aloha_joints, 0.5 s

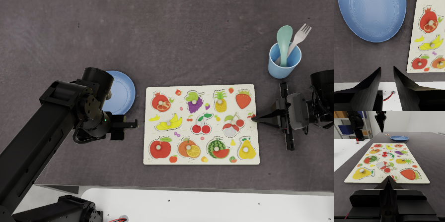R joints 7 112 42 -6 -68 -76, 266 -110 13, -3 93 -37, 100 3 0, 0. L joints -15 77 52 -64 0 -15, 204 252 75, 0 0 -100, 3 -100 0, 30. Camera -3 1 842, 33 14 -93, 4 -99 -13
[-0.258, 1.349, 0.902, -1.112, -0.008, -0.266, 0.35, 0.129, 1.948, 0.725, -0.110, -1.181, -1.327, 0.00]

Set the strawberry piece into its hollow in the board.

[0.334, 1.426, 0.966, -1.091, -0.028, -0.284, 0.38, 0.130, 1.950, 0.720, -0.112, -1.140, -1.327, 0.00]
